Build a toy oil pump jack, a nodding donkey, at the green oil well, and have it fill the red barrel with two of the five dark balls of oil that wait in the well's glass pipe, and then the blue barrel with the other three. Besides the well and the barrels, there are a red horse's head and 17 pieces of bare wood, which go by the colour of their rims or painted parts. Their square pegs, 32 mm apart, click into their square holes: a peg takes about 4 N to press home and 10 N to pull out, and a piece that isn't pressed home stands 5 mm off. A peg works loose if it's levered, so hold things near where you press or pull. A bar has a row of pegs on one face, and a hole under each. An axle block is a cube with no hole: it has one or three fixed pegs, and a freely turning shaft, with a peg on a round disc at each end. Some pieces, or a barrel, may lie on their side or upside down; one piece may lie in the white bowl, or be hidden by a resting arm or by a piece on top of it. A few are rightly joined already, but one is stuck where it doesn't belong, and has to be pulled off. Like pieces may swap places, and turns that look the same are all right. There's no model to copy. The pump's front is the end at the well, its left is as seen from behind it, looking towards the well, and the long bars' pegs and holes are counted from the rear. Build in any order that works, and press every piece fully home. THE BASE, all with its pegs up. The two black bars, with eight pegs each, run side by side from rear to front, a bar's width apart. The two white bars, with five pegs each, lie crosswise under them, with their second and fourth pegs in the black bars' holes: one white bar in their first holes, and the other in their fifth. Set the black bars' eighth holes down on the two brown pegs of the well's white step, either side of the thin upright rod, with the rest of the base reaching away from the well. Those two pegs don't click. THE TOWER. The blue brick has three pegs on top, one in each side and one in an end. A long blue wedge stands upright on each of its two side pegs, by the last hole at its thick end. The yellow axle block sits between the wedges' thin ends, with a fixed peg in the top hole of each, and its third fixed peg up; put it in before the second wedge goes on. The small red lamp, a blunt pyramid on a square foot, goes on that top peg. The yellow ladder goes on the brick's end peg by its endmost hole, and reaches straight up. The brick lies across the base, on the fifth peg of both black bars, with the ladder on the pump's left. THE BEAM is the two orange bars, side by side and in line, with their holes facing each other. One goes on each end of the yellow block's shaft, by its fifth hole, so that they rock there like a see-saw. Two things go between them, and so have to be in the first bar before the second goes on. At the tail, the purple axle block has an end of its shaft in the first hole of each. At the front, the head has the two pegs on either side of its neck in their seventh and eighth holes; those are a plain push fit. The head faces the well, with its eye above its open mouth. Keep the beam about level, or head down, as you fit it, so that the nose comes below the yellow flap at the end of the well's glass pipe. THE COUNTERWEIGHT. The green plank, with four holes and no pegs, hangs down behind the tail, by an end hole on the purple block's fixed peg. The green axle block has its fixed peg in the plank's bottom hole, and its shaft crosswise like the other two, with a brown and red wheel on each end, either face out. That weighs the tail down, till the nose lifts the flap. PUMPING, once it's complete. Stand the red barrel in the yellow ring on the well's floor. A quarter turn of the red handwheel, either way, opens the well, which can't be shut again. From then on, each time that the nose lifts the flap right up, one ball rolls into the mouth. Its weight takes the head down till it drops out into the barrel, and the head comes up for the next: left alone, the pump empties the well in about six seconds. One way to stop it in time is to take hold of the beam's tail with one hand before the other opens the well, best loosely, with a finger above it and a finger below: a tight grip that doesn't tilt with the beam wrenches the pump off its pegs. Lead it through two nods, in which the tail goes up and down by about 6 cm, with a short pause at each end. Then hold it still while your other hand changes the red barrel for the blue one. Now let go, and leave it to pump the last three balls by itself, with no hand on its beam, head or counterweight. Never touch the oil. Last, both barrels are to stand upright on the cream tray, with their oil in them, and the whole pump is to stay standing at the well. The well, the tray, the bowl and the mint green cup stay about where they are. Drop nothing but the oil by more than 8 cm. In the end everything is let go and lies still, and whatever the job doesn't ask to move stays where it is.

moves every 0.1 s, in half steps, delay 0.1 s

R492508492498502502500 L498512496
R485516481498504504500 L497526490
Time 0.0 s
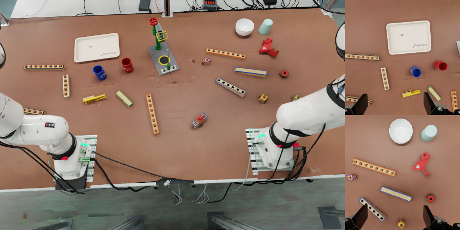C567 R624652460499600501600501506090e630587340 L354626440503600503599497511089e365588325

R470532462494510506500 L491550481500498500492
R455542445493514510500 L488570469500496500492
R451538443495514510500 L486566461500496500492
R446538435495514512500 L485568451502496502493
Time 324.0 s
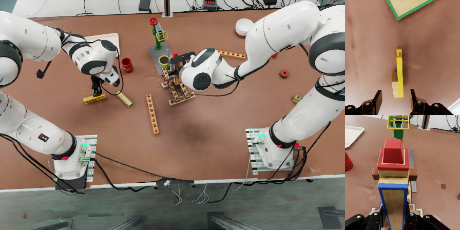C567 R502715407475570567593499536032e604593343 L385738384453587484532500405050e379589325

R494504502
R496502502
hold
R498500502
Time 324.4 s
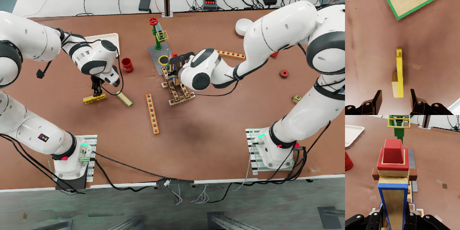C567 R502716407475570566593500536032e604593344 L385738384453587484532500405050e379589325

hold
R498502500
R498504498
R498504498
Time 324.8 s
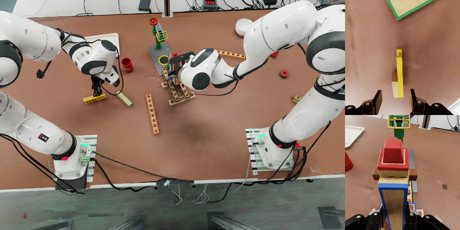C567 R502716407475570567593500536032e603593344 L385738384453587484532500405050e379589325

R498504498
R498504498
R498504498
R498504498
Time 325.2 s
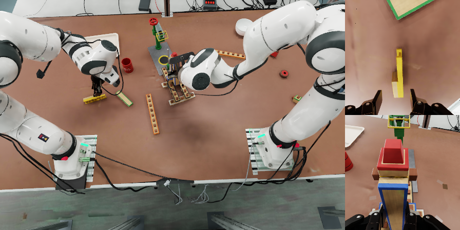C567 R502716407475570567593500536032e603594344 L385738384453587484532500405050e379589325

R500504498
R500506498
R500506498
R500504498
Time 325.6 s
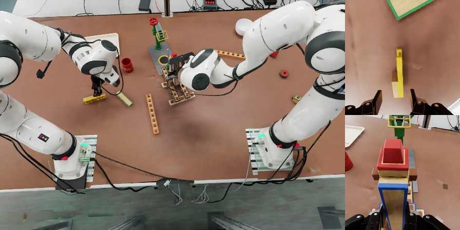C567 R501717407475570567593500536032e603594345 L385738384453587484532500405050e379589325

R500504498
R500504498
hold
hold
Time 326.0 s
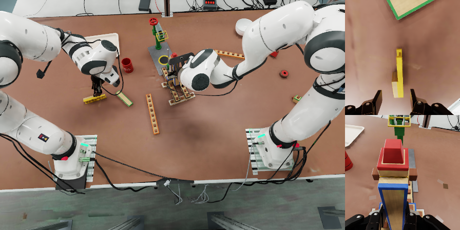C567 R501717407475570567593500536032e603594345 L385738384453587484532500405050e379589325

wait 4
R500502498
R500506498
R500508498
R500508498
R502512498
R502516498
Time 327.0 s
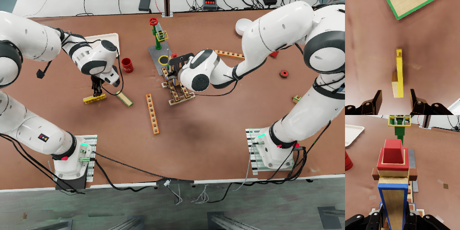C567 R501718407475570567593499536032e602594345 L385738384453587484532500405050e379589325

R502520498
R502524498
R502528498
R502532496
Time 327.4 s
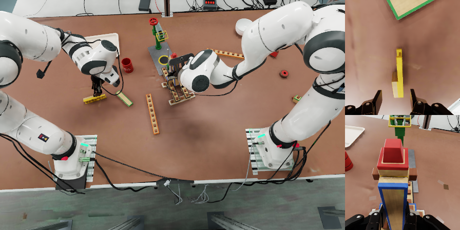C567 R501718407474569568593499536032e602594345 L385738384453587484532500405050e379589325

R502536496
R504538496
R504542496494502498490
R504544496494502498490
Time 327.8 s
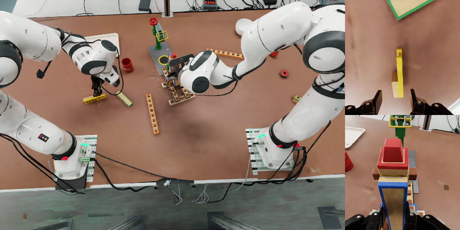C567 R501718407474568568593499536032e602594345 L385738384453587484532500405050e379589325

R504548496494502498490
R504548496494502498490
R504546496492500498490
R502546496492500498490
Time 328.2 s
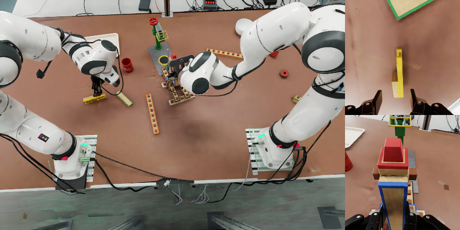C567 R501719407474568569593499536032e601595346 L385738384453587484532500405050e379589325

R504546496492500498490
R504546496492500498490
R504542496492500498490
R504536496492500498490
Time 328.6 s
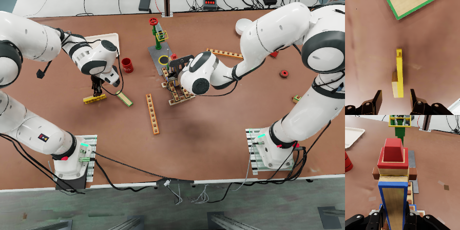C567 R501719407474567569593499536032e601595346 L385738384453587484532500405050e379589325

R504528496492500498490
R504518496492500498490
R504508496492500498490
R504498496492500498490
R504498496492500498490
R504498496492500498490
R504498496492500498490
R504498496492500498490
R504498498492500498490
R504498496
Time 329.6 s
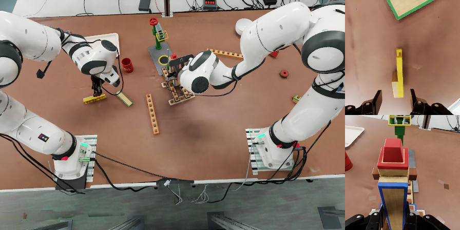C567 R501719407475569568593499536032e601595346 L385738384453587484532500405050e379589325

R504498496
R504498496
R504498496
R504498496
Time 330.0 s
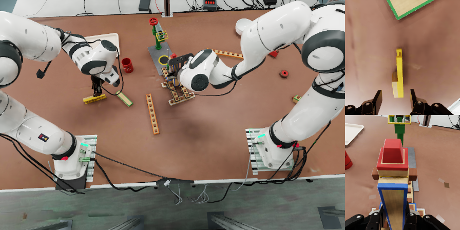C567 R501719407475571566593500536032e602595346 L385738384453587484532500405050e379589325

R504498496
R504498496
R504498496
R504498498
R504498498
R504498498
R504498498
R502498498502500500514
R502498500502500500511
R502498500502500500511
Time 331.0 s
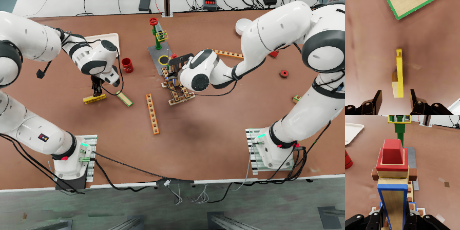C567 R501719407475571566593500536034e602595346 L385738384453587484532500405050e379589325

R502498500502500500507
R504498504
R502500508
R502502508
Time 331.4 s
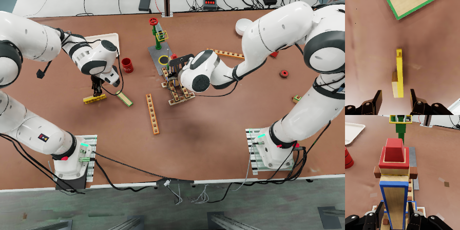C567 R501718406474571566593500537043e602594345 L385738384453587484532500405050e379589325

R500502508
R500502508
R498502506
R498502504
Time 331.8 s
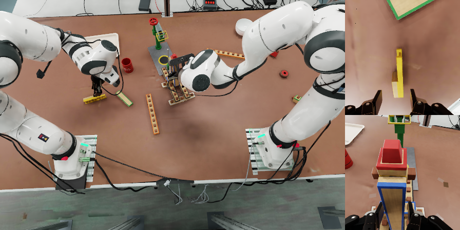C567 R502718407475571566593500536043e603594345 L385738384453587484532500405050e379589325

R498502504
R496502504
R496502502
R496502502
R494502500
R494502500
R494502500
R494502500
R496504500
R496504500
R496504500
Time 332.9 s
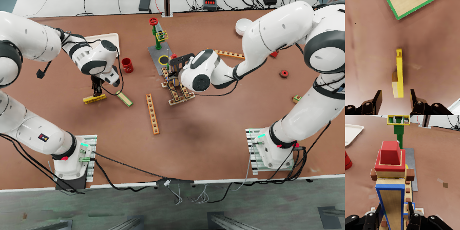C567 R502718407475570567593500536043e603594345 L385738384453587484532500405050e379589325

R496504500
R496504500
R498504500
R498504500
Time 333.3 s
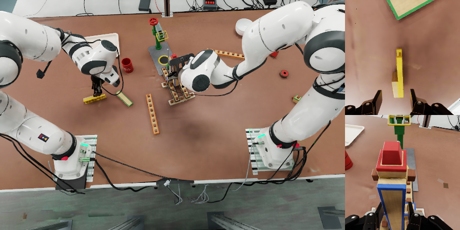C567 R502718407474570567593500536043e602594345 L385738384453587484532500405050e379589325

hold
hold
hold
hold
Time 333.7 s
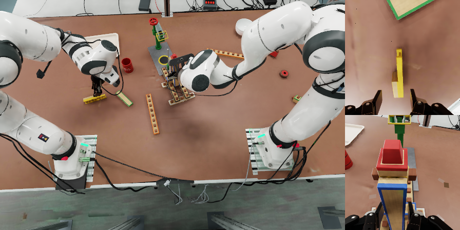C567 R501719407475570566593500536043e602594346 L385738384453587484532500405050e379589325

hold
R504494494
R507486488
R512472475
R518456463
R527448449
R538440440
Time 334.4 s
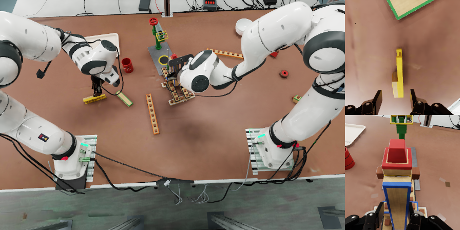C567 R501718405474570566593501536043e602594345 L385738384453587484532500405050e379589325

R540470440502500498515
R537502442500498498515
R535532458500500498515
R532546474
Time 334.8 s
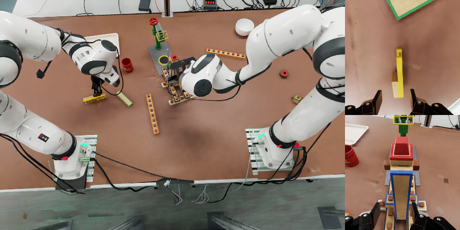C567 R502716398474570566593501536057e604592340 L385738384453587484532500405050e379589325

R523546487
R513546491
R508542492
R504534494
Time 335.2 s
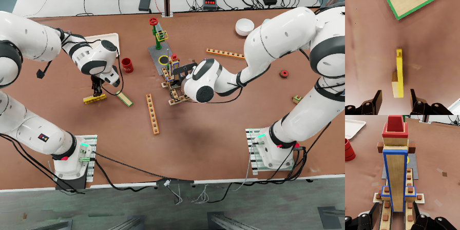C567 R505722396474570567593500536058e603593341 L385738384453587484532500405050e379589325

R502526494
R498520496
R498518496
R498518498
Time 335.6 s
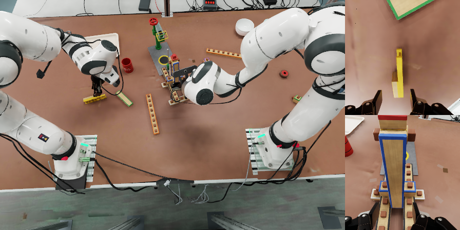C567 R506726396475570566593500536058e601594344 L385738384453587484532500405050e379589325

R498520498
R498514498
R498510498
R498504498
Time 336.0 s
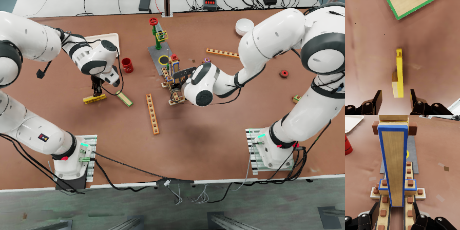C567 R506728396475570566593500536058e600595345 L385738384453587484532500405050e379589325

hold
hold
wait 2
L498506498
L494512498
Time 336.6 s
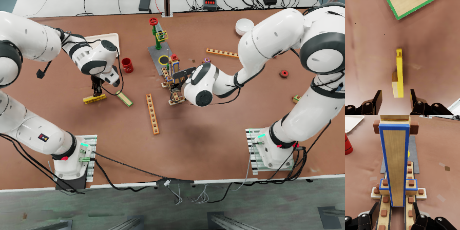C567 R505729396475570566593500536058e600595345 L385738384453587484532500405050e379589325

L486526495
L480538493
L475548488
L473550486
L475544487
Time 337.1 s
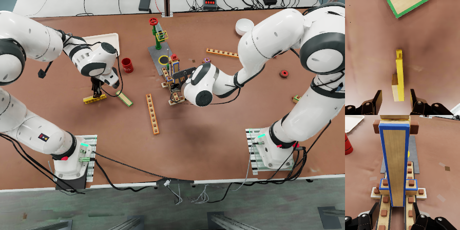C567 R505729396475570566593500536058e599595345 L383742383453587484531499405050e380590328

L479536489
L482528491
L484524493
L486520493
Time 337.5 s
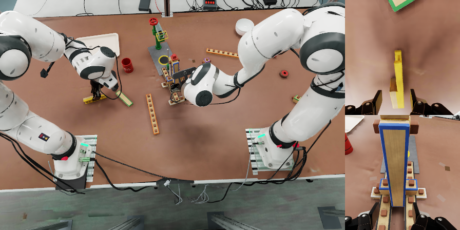C567 R505729396475570566593500536058e599595345 L381747382453587483531498405050e381591332

L486518493
L486518491
L488516491
L488514491
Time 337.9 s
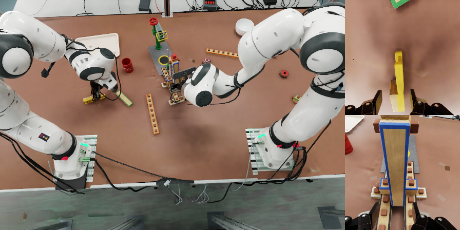C567 R505729395475570566593500536058e599595345 L379749382453587483531499405050e381592333

L490512493
L492508494
L494506494
L494506494
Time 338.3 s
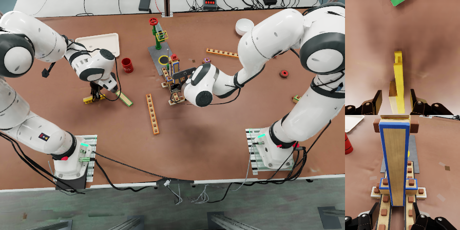C567 R506729395475570566593500536058e599595345 L379750382453586483531498405050e381592334

L494504494
L494504494
L496502496
hold
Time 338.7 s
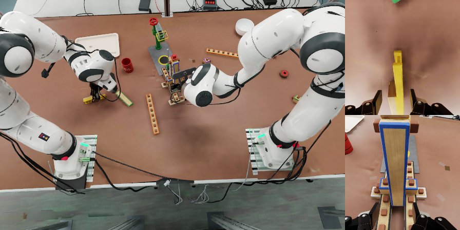C567 R506729395475570566593500536058e599595345 L378750381453587483532499405050e381592334

hold
hold
hold
L500498500502500500460
L502498500502500500460
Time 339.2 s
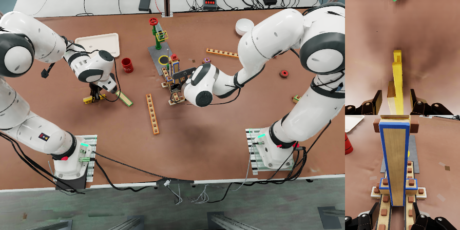C567 R506729395475570566593500536058e599595345 L378751381453587484533500405049e381592334

L500498500500500500460
L500496500500502500467
L500496498500502500476
L500498498500502500476
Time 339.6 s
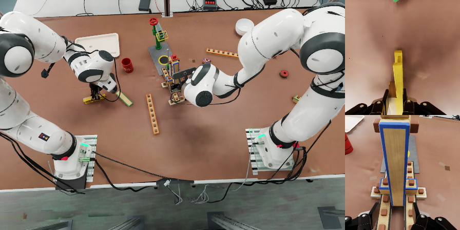C567 R506729395475570566593500536058e599595345 L378751381453587484533500405024e381592334

L500498498500500500476
L502496500
L502496500
L502496500
L502496500
L502496500
L502496500
L500496500
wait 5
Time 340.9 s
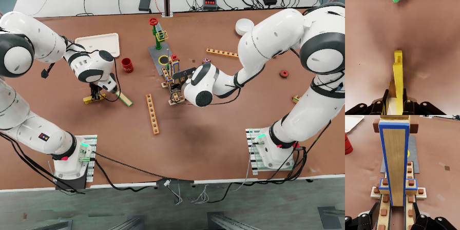C567 R506729395475570566593500536058e599595345 L378750382453587484532500405024e381592334

hold
L498500496
L498500496
L500492496
L500484498
L502464498
L504448498
L502434492492500498490
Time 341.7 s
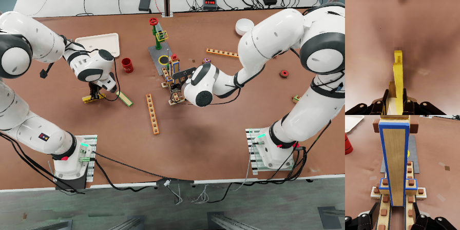C567 R506729395475570566593500536058e599595345 L377748382452586484533501406024e380591332

L501426484486502495490
L496428470473502490490
L492434461465500486490
L488440457457500479490
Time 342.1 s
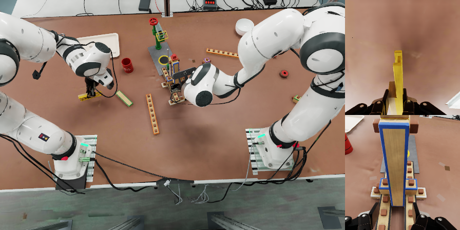C567 R506729395475570566593500536058e599595345 L376738379453585478533493406024e377588324

L484446461455500475490
L482448465456498469490
L482450467458498465490
L478452493470498470490
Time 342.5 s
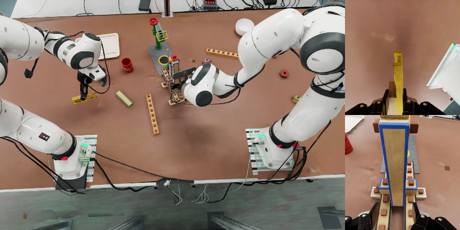C567 R506729395475570566593500536058e599595345 L373729370462583458531469410024e372587319

L475452517479498475490
L475458551493498488490
L475462577502498498490
L477470585508500504490
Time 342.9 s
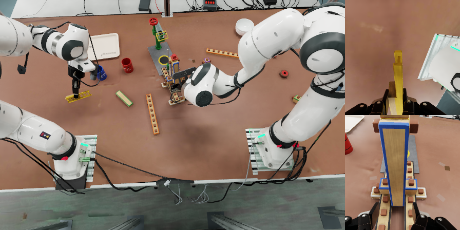C567 R506729395475570566593500536058e599595345 L368723371470582450528458414024e370586317

L470474594509502511490
L460478602511504515490
L454482607513502519490
L461492586509502519490
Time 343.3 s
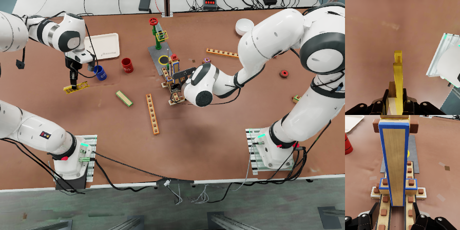C567 R506729395475570566593500536058e600595345 L366717382469584456529464411024e369586317

L461496590509500519490
L460498596511500521490
L456496610515500521490
L462502594511500517490
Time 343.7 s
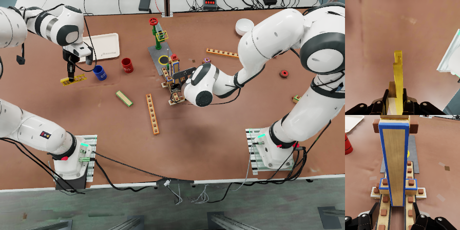C567 R506729395475570566593500536058e600595345 L362713392464585462530472409024e369587319

L462502598513500515490
L460502604515500515490
L455500616519500517490
L464504598515500513490
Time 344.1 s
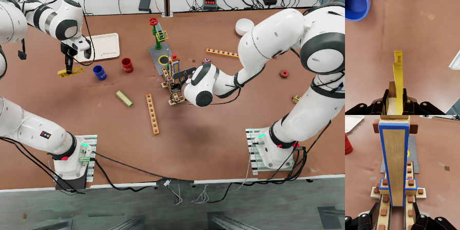C567 R506729395475570567593500536058e600595345 L358710402460586468531481407024e370587322

L464504600515500513490
L462504606515500513490
L457502612517500513490
L467508592513500511490
